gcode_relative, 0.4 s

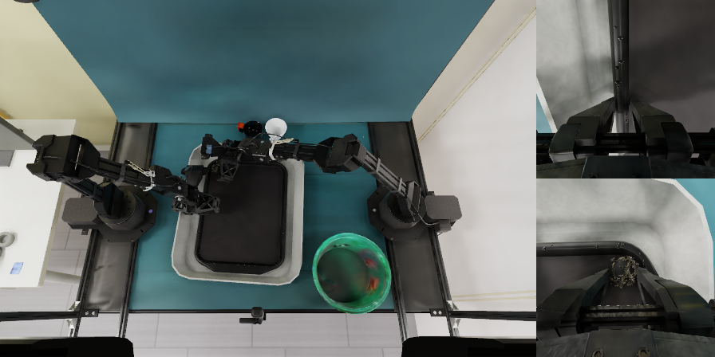R 175 165 24, 4 55 -84, 100 -8 0, 30. L 7 210 21, -1 -12 -99, -5 -99 12, 16. Camera -310 -18 1065, 39 0 -92, 0 -100 0

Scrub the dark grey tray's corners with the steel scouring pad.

T1 G91 G1 X-59.3 Y-58.0 Z1.2 A0.2 B-0.5 C0.7 S0.0
T2 G91 G1 X-0.2 Y0.9 Z-2.0 A0.2 B0.1 C0.2 S0.0
